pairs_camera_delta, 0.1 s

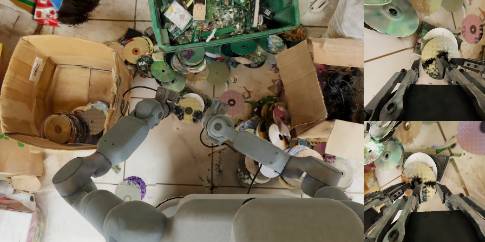R 71 -29 1322, -23 -18 96, 86 42 28, 36. L -9 -62 1329, 36 -9 93, 90 30 -32, 37. Camera 1347, -1 -18 -98

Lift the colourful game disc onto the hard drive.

R: position x=+0 y=+0 z=+1 rotation rx=+0.4 ry=-0.1 rz=-0.4 grip=-1 | L: position x=+2 y=+1 z=+4 rotation rx=-0.1 ry=+0.1 rz=+0.6 grip=-1
